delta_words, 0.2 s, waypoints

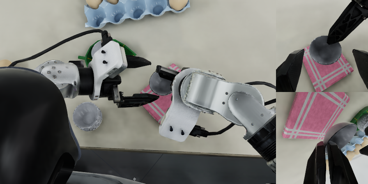R -88 657 296, -37 81 46, -83 -51 24, 4. L -135 626 295, 85 51 17, 21 -3 -98, 67. Camera 727, -22 89 39, 97 24 0

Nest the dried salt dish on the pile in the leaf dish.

R left 1 up 11 near 2 tipnear 1 close 4 L right 20 down 16 away 5 tipaway 1 open 5
